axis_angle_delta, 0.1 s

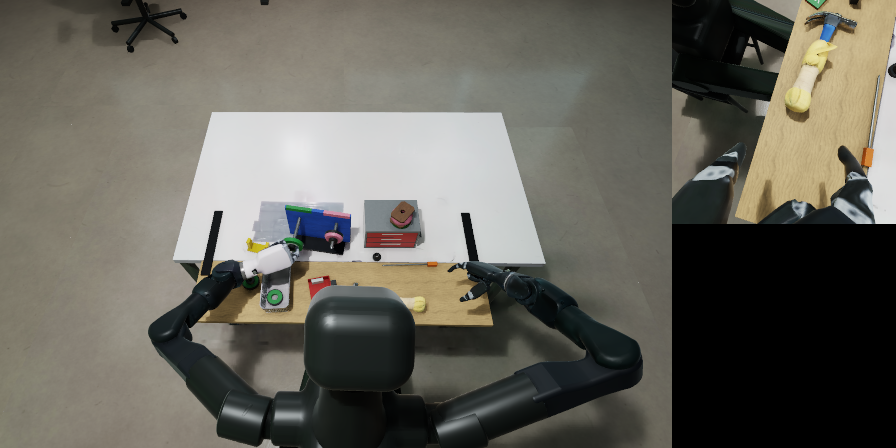R 389 -305 178, -16 47 -87, 95 30 -2, 80, tips 8 75 177, 7 171 186, -5 90 119, -23 94 124, -42 95 121. L 523 203 130, 88 -24 -41, -14 -96 25, 29, tips -14 110 164, -14 164 173, 1 110 113, 22 112 112, 38 116 113. Camera -89 12 1257, 53 4 -85, 4 -100 -1

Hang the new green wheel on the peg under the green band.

right rotation: 0.83 -0.14 -0.54 0.1; gripper: 8.4; thumb: 0.0 0.0 0.0; index: 0.0 0.0 0.0; little: 0.0 0.0 0.0
left position: 0.6 -0.1 -0.1; rotation: -0.39 0.52 -0.76 0.3; gripper: 0.0; thumb: 0.0 0.0 0.0; index: 0.0 0.0 0.0; little: 0.0 0.0 0.0
